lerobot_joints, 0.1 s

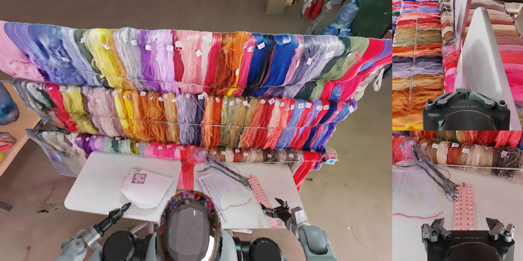R joints -148 51 92 136 51 -26 -26, 284 -373 51, 72 26 -64, 34 -94 0, 85. L joints 158 -48 -71 -116 61 -32 -42, 249 335 48, 78 -59 -18, -14 11 -98, 2. Camera -94 -19 1076, 63 3 -77, 4 -100 0
{"right_j1.pos": -147.8, "right_j2.pos": 51.4, "right_j3.pos": 91.9, "right_j4.pos": 135.7, "right_j5.pos": 50.9, "right_j6.pos": -26.4, "right_j7.pos": -26.0, "right_grip.pos": 84, "left_j1.pos": 157.7, "left_j2.pos": -48.3, "left_j3.pos": -71.4, "left_j4.pos": -115.6, "left_j5.pos": 61.5, "left_j6.pos": -31.8, "left_j7.pos": -41.7, "left_grip.pos": 2}

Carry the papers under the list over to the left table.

{"right_j1.pos": -147.0, "right_j2.pos": 49.9, "right_j3.pos": 89.2, "right_j4.pos": 135.0, "right_j5.pos": 50.2, "right_j6.pos": -25.5, "right_j7.pos": -24.2, "right_grip.pos": 84, "left_j1.pos": 159.1, "left_j2.pos": -48.4, "left_j3.pos": -73.2, "left_j4.pos": -117.0, "left_j5.pos": 60.1, "left_j6.pos": -31.8, "left_j7.pos": -38.3, "left_grip.pos": 16}
